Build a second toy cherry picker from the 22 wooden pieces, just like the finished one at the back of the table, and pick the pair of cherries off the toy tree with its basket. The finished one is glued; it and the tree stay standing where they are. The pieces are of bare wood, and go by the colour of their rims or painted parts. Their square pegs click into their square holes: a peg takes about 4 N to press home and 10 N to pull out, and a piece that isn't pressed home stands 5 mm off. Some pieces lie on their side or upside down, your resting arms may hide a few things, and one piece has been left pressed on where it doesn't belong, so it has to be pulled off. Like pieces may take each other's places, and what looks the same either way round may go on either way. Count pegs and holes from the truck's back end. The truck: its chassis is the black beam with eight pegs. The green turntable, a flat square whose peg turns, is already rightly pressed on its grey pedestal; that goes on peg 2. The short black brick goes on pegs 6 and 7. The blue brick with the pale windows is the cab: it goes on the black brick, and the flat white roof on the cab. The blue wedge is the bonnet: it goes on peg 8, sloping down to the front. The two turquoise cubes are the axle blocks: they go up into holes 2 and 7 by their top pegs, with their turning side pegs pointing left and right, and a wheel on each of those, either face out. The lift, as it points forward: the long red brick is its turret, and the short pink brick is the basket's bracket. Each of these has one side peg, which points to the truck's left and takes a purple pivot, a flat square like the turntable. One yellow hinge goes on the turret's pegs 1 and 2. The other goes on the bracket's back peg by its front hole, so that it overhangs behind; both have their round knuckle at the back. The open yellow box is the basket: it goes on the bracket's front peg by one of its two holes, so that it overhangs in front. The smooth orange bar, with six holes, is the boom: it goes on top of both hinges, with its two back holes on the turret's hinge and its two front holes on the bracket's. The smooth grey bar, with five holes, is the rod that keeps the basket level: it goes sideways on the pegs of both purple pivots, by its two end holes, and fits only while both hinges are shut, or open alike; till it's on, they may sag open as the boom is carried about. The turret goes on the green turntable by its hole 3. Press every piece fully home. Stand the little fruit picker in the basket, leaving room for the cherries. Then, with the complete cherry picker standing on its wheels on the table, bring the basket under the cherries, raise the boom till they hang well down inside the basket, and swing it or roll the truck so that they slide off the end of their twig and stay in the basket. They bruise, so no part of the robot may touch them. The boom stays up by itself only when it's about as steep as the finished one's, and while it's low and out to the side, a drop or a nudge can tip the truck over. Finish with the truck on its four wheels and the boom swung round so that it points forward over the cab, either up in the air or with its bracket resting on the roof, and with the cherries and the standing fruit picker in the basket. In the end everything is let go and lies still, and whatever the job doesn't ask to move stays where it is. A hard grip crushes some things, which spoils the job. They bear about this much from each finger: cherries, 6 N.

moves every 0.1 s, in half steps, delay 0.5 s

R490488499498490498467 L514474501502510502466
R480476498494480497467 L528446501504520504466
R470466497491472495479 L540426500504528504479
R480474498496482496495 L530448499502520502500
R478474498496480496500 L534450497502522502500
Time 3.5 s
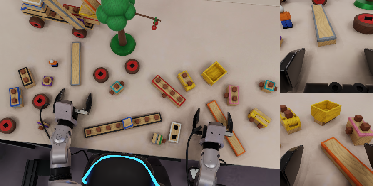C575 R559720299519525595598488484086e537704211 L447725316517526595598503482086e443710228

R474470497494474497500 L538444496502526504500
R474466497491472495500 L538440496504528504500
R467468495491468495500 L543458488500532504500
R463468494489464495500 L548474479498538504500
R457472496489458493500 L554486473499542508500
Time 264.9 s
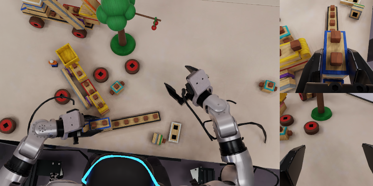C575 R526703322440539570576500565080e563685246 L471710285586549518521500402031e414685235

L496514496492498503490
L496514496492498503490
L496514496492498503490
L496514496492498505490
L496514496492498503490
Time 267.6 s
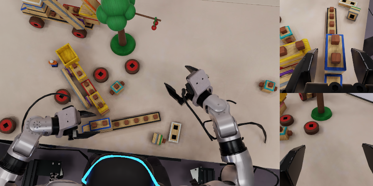C575 R526703322440539570576500565080e563685246 L470701285585551514518497402048e414681240

L568538477492522521500
L564540479494522521500
L547560489498516520500
L536576496500510516500
L528582503503506512500
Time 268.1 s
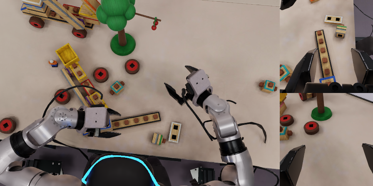C575 R526703322440539570576500565080e563685246 L490693281580560497493505400048e418677259

L522560504505506508500
L521548504505504506500
L522540502
L522538502
L518532502504502502500
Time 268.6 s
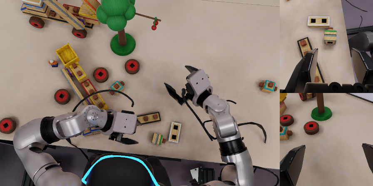C575 R526703322440539570576500565080e563685246 L502705276572568484478500403048e429682270

L515526505
L513520505
L513516505
L512514503
L510514503502502502500
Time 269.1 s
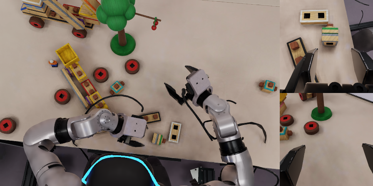C575 R526703322440539570576500565080e563685246 L506715275569570482475500403048e433686271

L510514503
L508510503
L506502503
L504498504
L504498504
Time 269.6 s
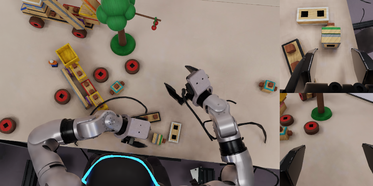C575 R526703322440539570576500565080e563685246 L508718275569570482475500403048e435688271

L504498504
L502498504
L502498504
hold
hold
hold
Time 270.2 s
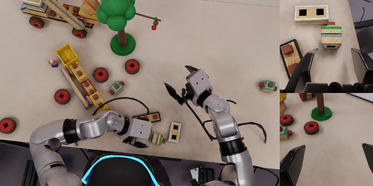C575 R526703322440539570576500565080e563685246 L509720275568571481474500403048e436689271

hold
L508506499498500498500
L516512498496502498500
L522516496
L518518494
L516516496
L512514499
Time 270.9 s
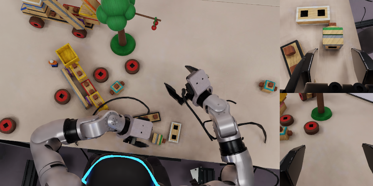C575 R526703322440539570576500565080e563685246 L509720276568571482474501403048e437689272

L510512497
L510512497
L510512495
L508510495
L504508496
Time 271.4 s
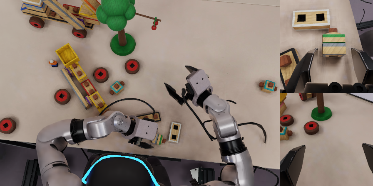C575 R526703322440539570576500565080e563685246 L513723275569570480473499404048e440691272

L502504498498500498460
L502504498498500498460
L502502498498500498465
L500502496500500500469
L500502496500500500469
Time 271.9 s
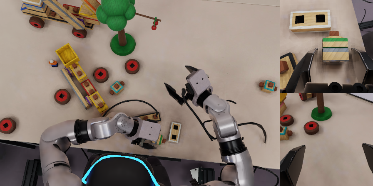C575 R526703322440539570576500565080e563685246 L515725274568570480473500404048e442693272

L500502496498500500469
L500502496
hold
hold
hold
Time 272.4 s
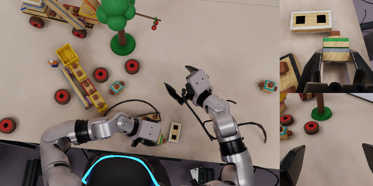C575 R526703322440539570576500565080e563685246 L515725275569570481473500404031e442693272

R491486493499498512472 L495474513506496495490
R483470488498494524472 L491448527513494489490
R478464486499494528483 L493436529517494484490
R472470483497490532500 L494438543524492477490
R468476479498488538500 L492444557531488473490
R463484476496488545500 L487446570537486468490
R468488477498490544500 L489446571541486468490
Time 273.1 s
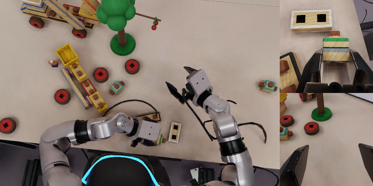C575 R525701322438536570576504565056e563685246 L514723276570569483475502403031e440692271

R468490477498490544500 L489444571541488466490
R468492479498488544500 L485446574541486468490
R468494479498488544500 L483444574541486468490
R468496479498488544500 L483444574543486468490
R449496491498490540500 L481444574541486468490
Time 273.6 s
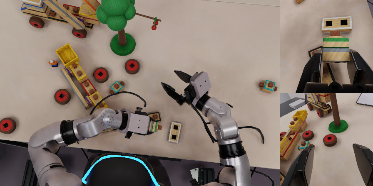C575 R518696317426519564567525570053e561689244 L511713286582558502485523404031e433691268

R434494507498490536500 L481446570541486470490
R446498507496492522500 L487458550530490479490
R472502503497496510500 L488462543526490479490
R490504497 L488462543524490479490
R492500497 L486462544526492479490
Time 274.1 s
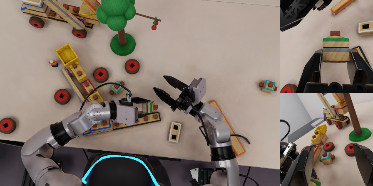C575 R511695314419494558550544574053e556695243 L507705301591535524504549413031e430692264

R494500497 L489470529519494488490
R494500497 L490474525517496488490
R496500496 L492472523515496488490
L492474525515494488490
L494472521515496490490
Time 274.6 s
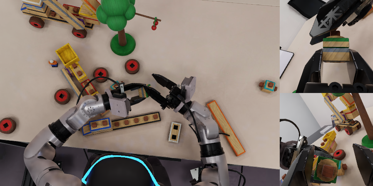C575 R505694315419487557544549575053e552698245 L505699311592516535518562424031e431694263

L496472519515496490490
L494474519515496490490
L494474519513496491490
L496474517511498493490
L497478510510498495490
